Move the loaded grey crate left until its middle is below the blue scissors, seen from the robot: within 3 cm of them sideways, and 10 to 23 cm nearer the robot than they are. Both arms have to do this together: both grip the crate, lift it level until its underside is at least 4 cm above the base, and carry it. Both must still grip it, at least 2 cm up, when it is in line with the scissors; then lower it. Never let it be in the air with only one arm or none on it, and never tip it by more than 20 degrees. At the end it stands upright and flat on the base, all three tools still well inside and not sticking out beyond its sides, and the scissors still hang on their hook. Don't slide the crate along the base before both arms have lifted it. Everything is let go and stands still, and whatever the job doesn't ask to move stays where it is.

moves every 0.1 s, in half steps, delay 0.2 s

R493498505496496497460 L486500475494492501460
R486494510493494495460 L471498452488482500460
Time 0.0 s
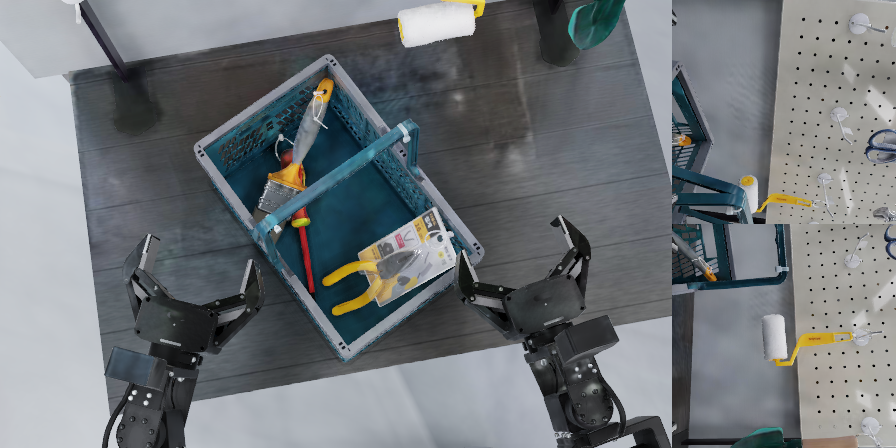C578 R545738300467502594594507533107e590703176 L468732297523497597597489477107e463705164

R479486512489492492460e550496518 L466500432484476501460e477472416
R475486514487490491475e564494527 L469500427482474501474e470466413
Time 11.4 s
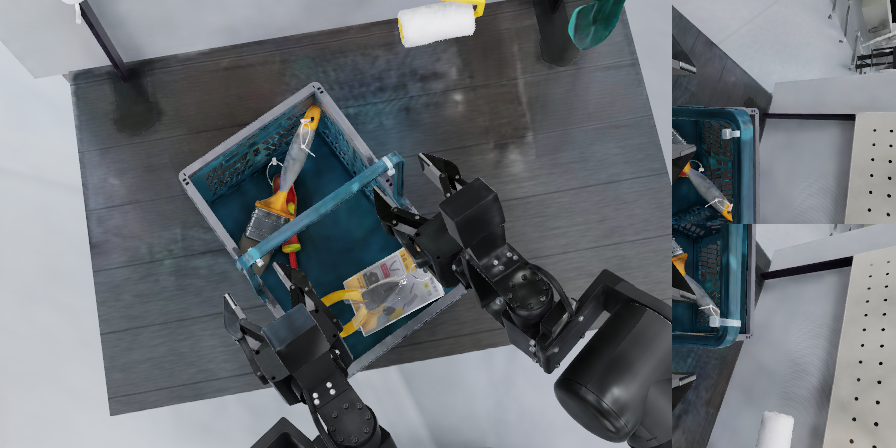C578 R518730308449546573581499558053e606703208 L480732280449548571582501558053e458706171

R514498480 L505492483
R513498484 L503492486
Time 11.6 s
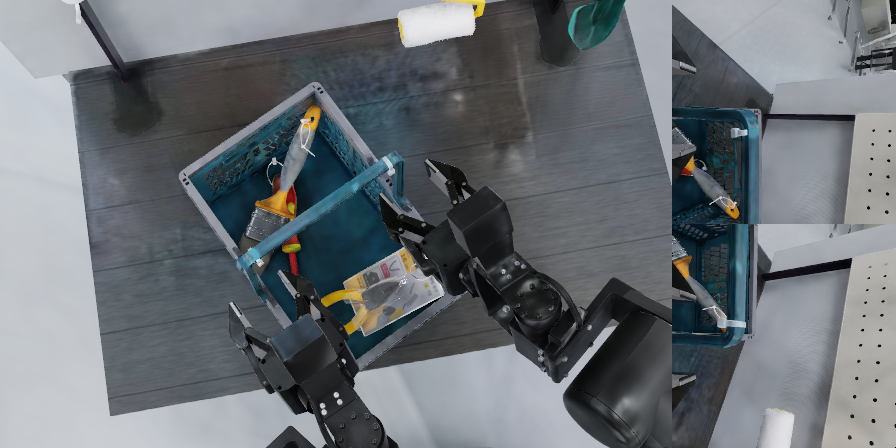C578 R519729306449546573581499558053e607702206 L482731278449548571582501558053e458706169

R511498486 L500492488
R510500488 L500494490
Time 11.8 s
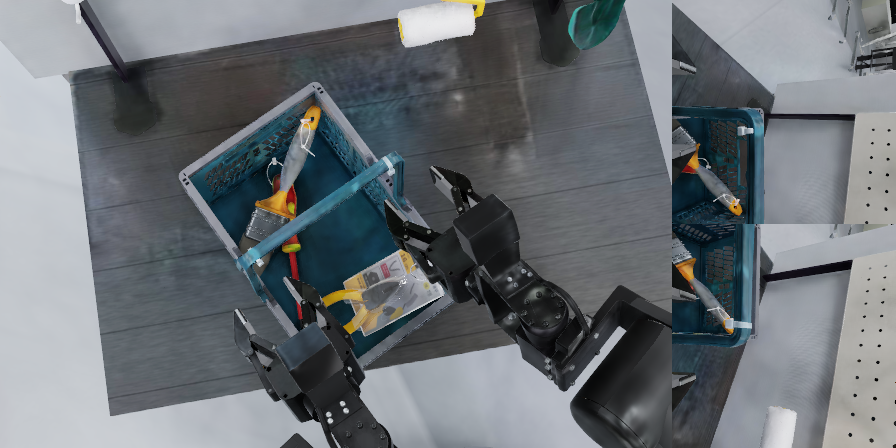C578 R520728304449546573581499558053e609702205 L483731276449548571582501558053e459706168

R511500486 L502494488e513498484
R510500488 L500494490e516498483
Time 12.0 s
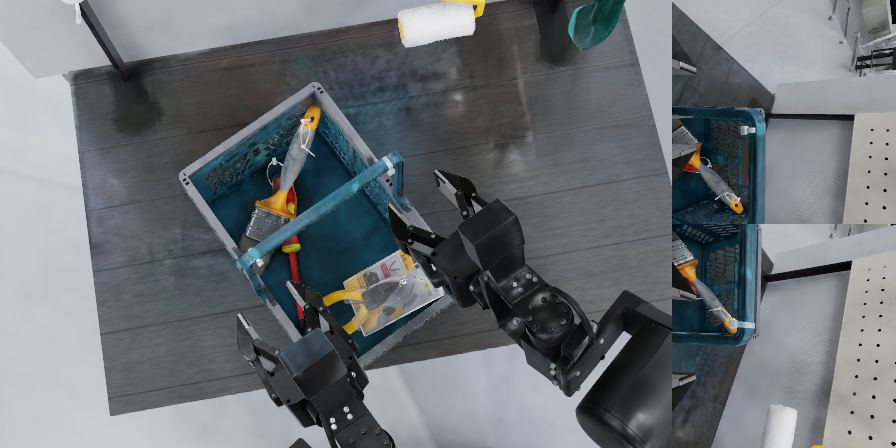C578 R521728303449546573581499558053e610702204 L484730275449548571582501558053e459706168

R508500491 L497498493
R505502497 L492498498
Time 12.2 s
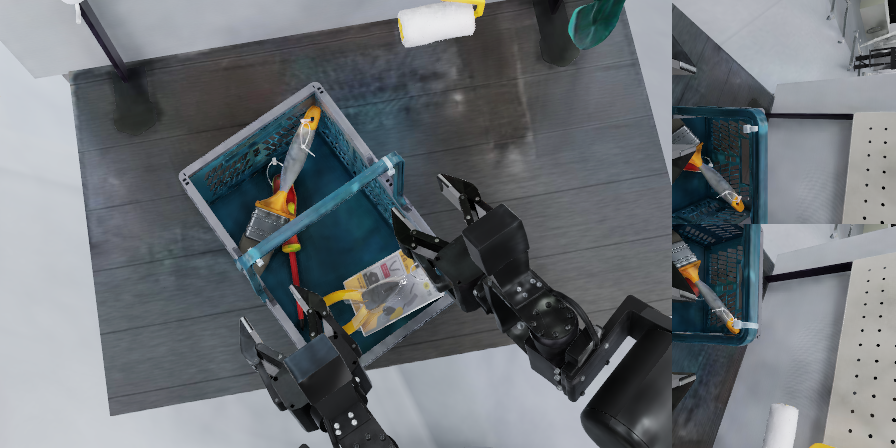C578 R522728302449546573581499558053e611701203 L485729274449548572582501558053e460706166

L492496500
L492496500
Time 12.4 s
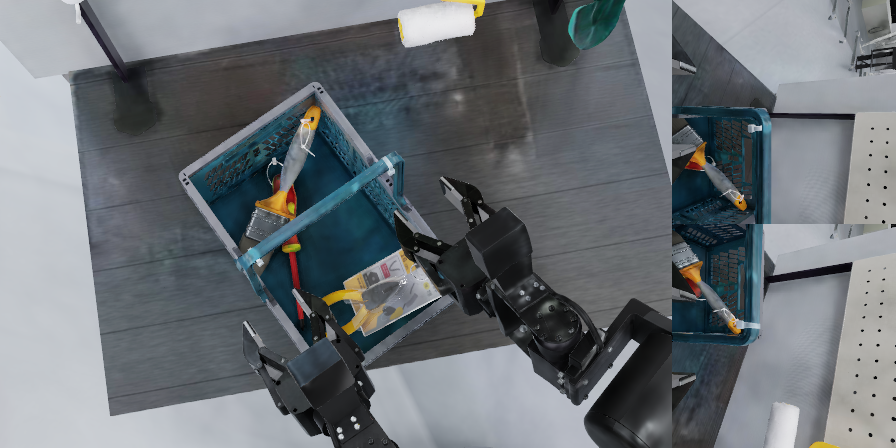C578 R523727301449546573581499558053e611701202 L485730274449548571582501558053e461706165

L492496500
L491498502
L491498502
L494498501
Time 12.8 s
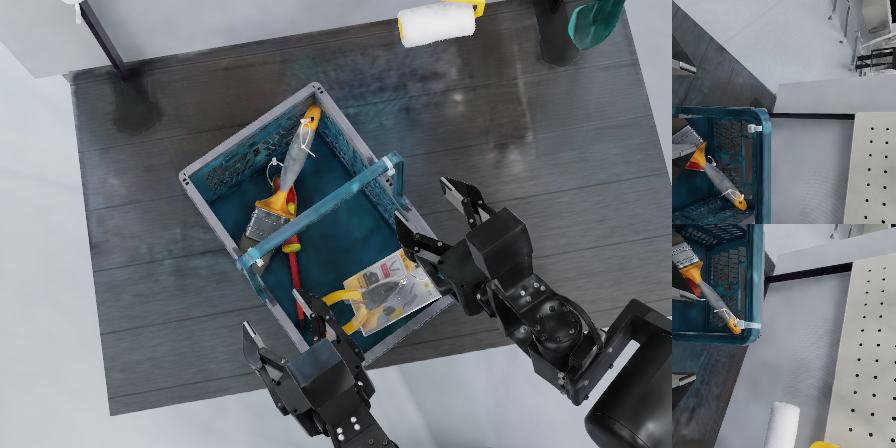C578 R523727301449546573581499558053e611701202 L485729273449548571582501558053e461706165

L494498501
L494498501
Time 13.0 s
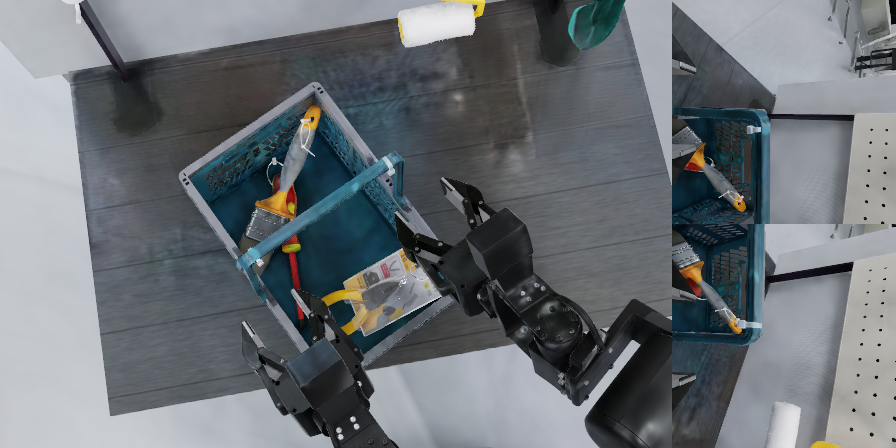C578 R523728301449546573582499558053e611701202 L485729273449548571581501558053e461706165

L494498501
L494498501
L496498501
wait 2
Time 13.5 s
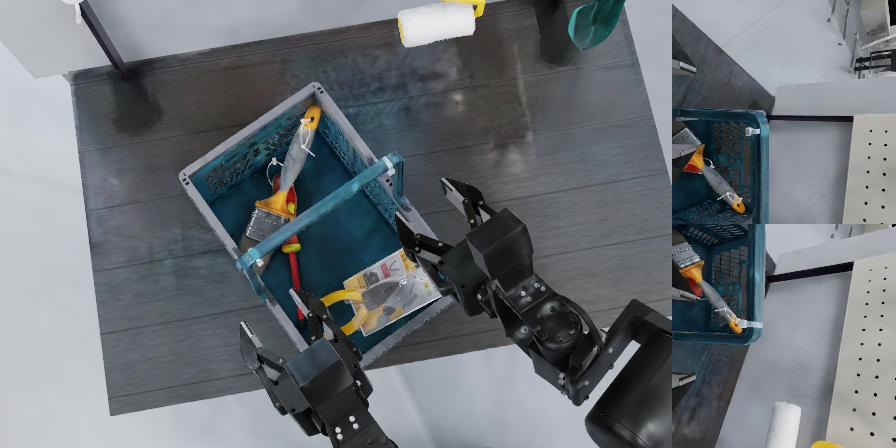C578 R523728301449546573582499558053e611701202 L484729273448548571581501558053e461706165

hold
hold
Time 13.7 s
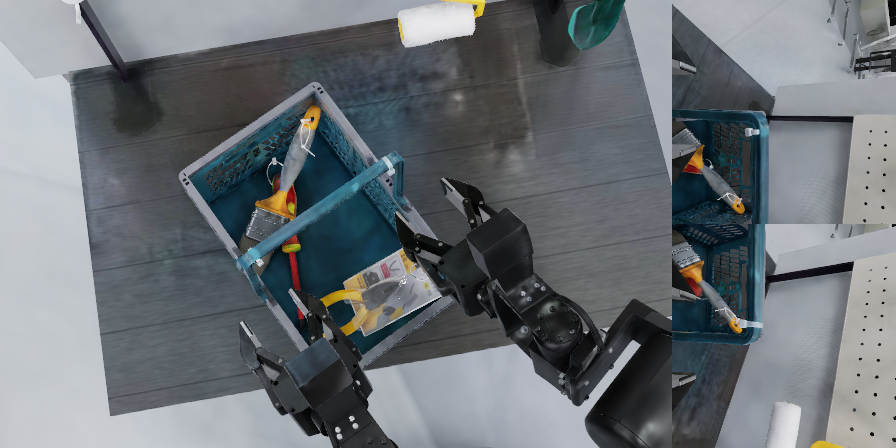C578 R523728301449546573582499558053e611701202 L484729273448548571581501558053e461706165

hold
hold
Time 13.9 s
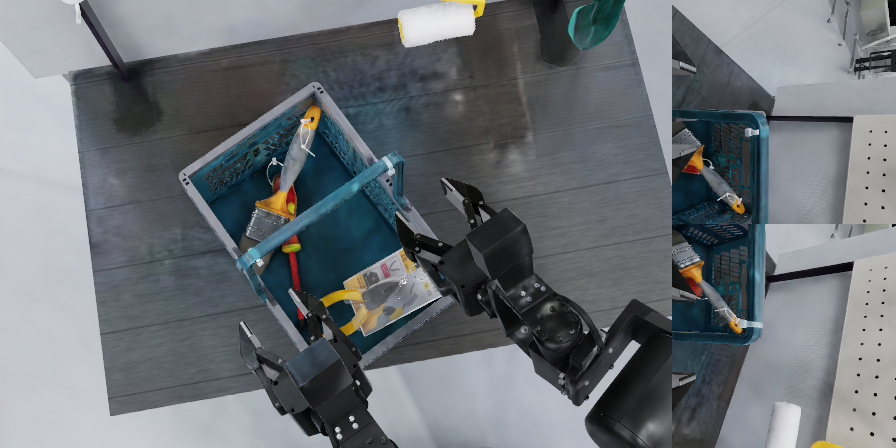C578 R523728301449546573582499558053e611701202 L484729273448548571581501558053e461706165

hold
hold
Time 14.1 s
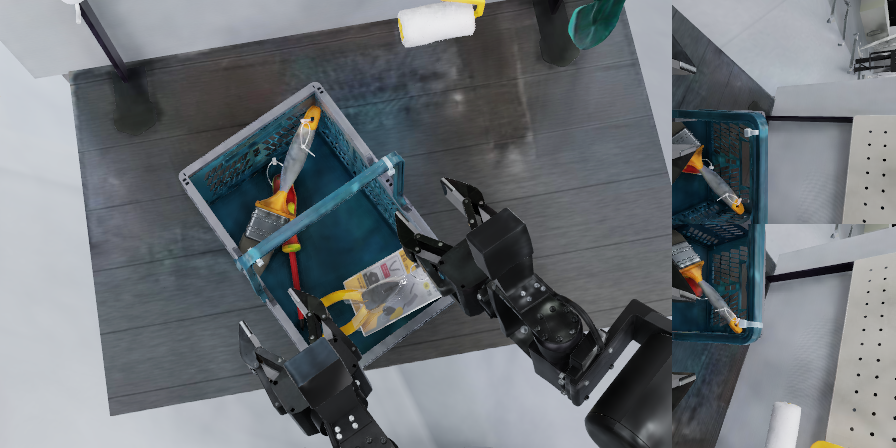C578 R523728301449546573582499558053e611701202 L484729274448548571581501558053e461706165

hold
hold
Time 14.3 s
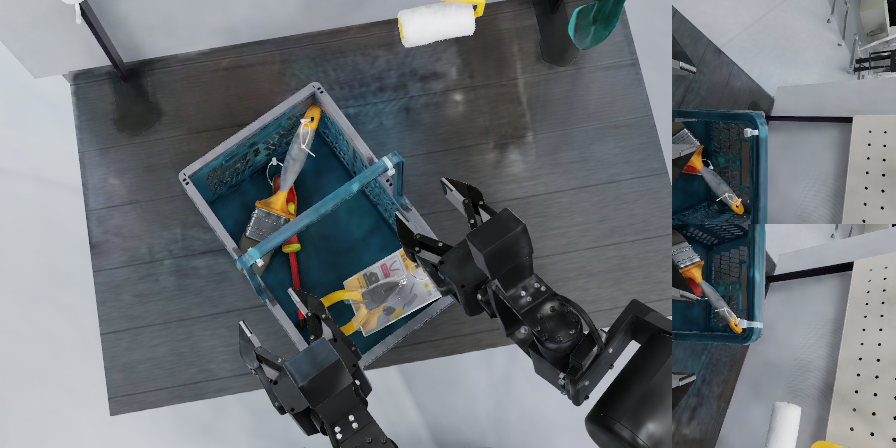C578 R523728301449546573582499558053e611701202 L484729274448548571581501558053e461706165

hold
hold
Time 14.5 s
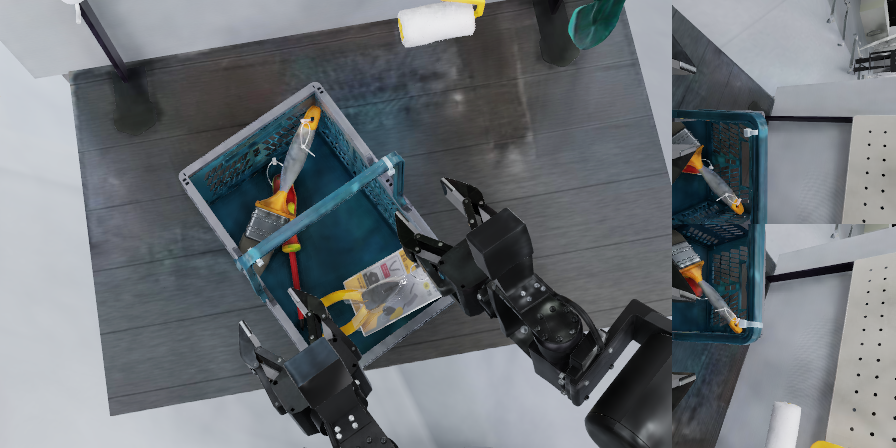C578 R523728301449546573582499558053e611701202 L484729274448548571581501558053e461706165

hold
hold
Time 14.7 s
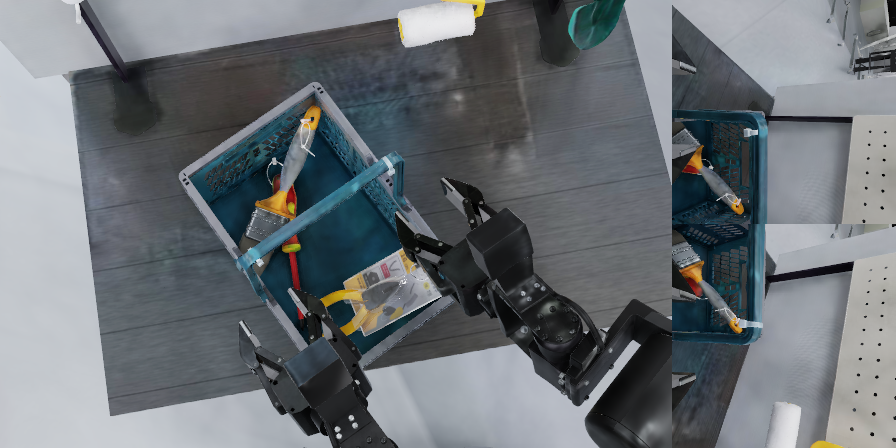C578 R523728301449546573582499558053e611701202 L484729274448548571581501559053e461706165

done
